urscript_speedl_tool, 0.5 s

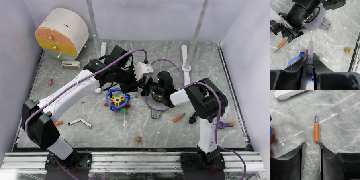R 40 906 556, -84 29 46, 48 2 88, 26. L 30 730 439, 69 70 18, 24 1 -97, 9. Camera 954, 3 86 51, 100 -4 0

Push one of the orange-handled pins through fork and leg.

speedl(in_tool([0.000, 0.000, 0.000, 0.00, 0.00, -0.01]), a=5) # right
rq_move(180) # right
speedl(in_tool([0.000, 0.000, 0.000, 0.00, 0.00, 0.00]), a=5) # left
rq_move(255) # left
